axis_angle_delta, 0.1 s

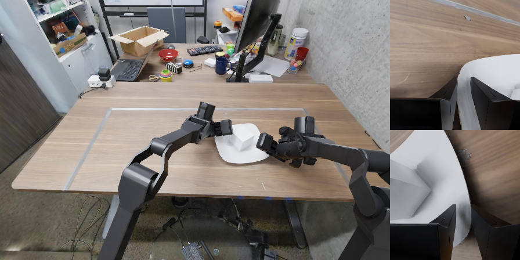R 468 -257 33, 56 29 -78, -18 -88 -45, 13. L 580 -52 35, 64 -42 -65, -17 -90 41, 13. Camera 13 23 632, 69 2 -72, 2 -100 -1

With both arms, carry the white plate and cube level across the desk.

right position: 0.2 1.8 2.2; rotation: -0.29 -0.09 0.95 1.5; gripper: 0.0
left position: -0.3 2.1 2.2; rotation: -0.06 -0.07 1.00 1.5; gripper: 0.0
